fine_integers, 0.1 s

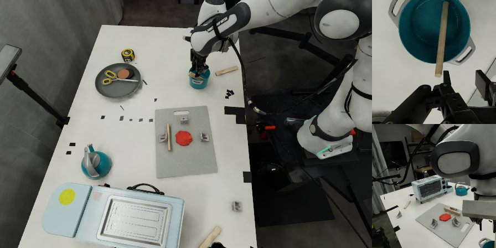R 481 -369 147, 16 5 -99, -36 93 -2, 39. Camera 585 343 930, -4 -48 -88, -100 8 0
48088,-36884,14722,-5438,29235,229,3859

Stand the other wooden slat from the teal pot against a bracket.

47146,-39146,15462,-3197,29122,-160,3878
